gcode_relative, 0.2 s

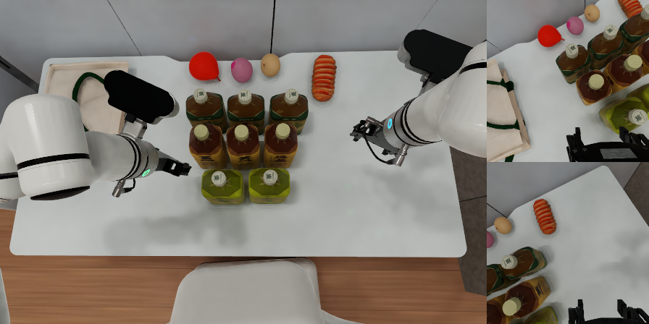R 335 -225 285, 16 -6 -99, -47 -88 -2, 53. L 314 160 269, 25 -4 -97, -45 -89 -8, 62. Camera 155 -6 848, 25 4 -97, -1 -100 -4

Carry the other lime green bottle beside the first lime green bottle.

T1 G91 G1 X0.0 Y0.0 Z0.0 A0.0 B0.0 C0.0 S53.3
T2 G91 G1 X12.9 Y36.7 Z13.3 A1.7 B-0.7 C0.6 S63.2
